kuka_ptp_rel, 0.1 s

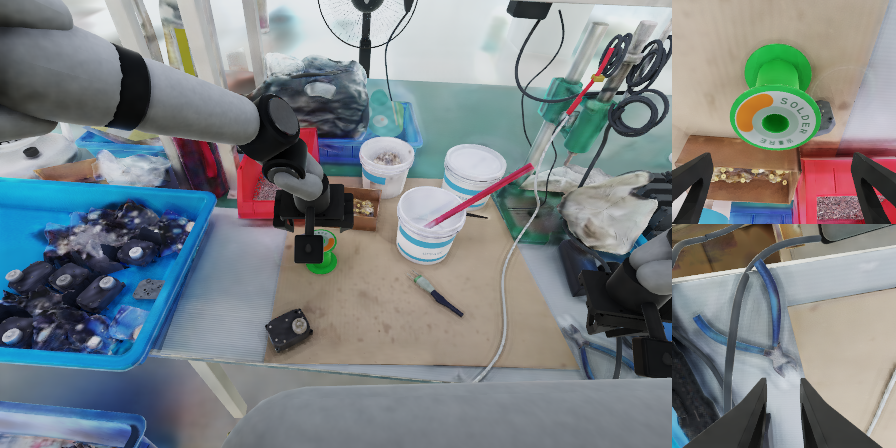R joints -70 89 -89 -116 -53 -42 -44, 288 -334 83, -2 -10 -100, 26 96 -10, 21. L joints -89 33 -100 -89 -40 -26 -38, 489 90 103, 26 -2 -97, 5 100 -1, 86. Torso joints 552. Base. Camera 63 59 546, 70 -1 -72, -2 -100 -1

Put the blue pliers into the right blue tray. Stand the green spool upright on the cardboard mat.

R: PTP_REL {A1 0.24, A2 -0.16, A3 -0.11, A4 0.06, A5 -0.24, A6 0.29, A7 0.15}
R: GRIP(20.4)
L: PTP_REL {A1 0.10, A2 -0.19, A3 0.00, A4 0.00, A5 -0.36, A6 0.00, A7 0.03}
L: GRIP(88.0)
